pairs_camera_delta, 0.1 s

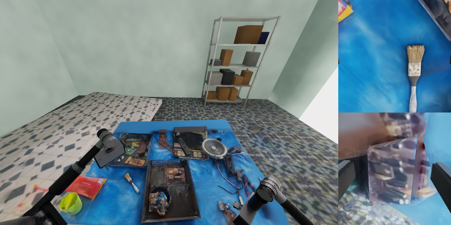R 363 552 595, 0 84 55, 79 -34 52, 55. L -347 331 732, -10 78 61, 71 -38 60, 81. Base. Camera 820, 0 -85 -53

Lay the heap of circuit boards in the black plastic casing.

R: position x=+1 y=+5 z=+4 rotation rx=+0.0 ry=+0.1 rz=-0.1 grip=-1 | L: position x=+0 y=+0 z=+0 grip=+1 | base forward=+0 left=+0 turn_left=+0.0
